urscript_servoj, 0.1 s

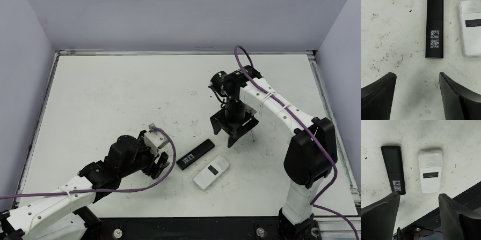R joints 30 107 96 -83 4 82, 271 -120 133, -3 -9 -100, -78 -62 8, 53. L joints -42 56 25 1 7 3, 217 87 110, 56 -66 -50, -76 -65 -1, 62. Camera -153 26 947, 51 0 -86, -1 -100 0
servoj([0.5198, 1.8757, 1.6752, -1.4528, 0.0703, 1.4239]) # right
rq_move(106) # right
servoj([-0.7390, 0.9769, 0.4427, 0.0111, 0.1199, 0.0559]) # left
rq_move(80) # left

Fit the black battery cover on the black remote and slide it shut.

rq_move(104) # right
servoj([-0.7233, 0.9520, 0.4782, -0.0209, 0.1679, 0.0721]) # left
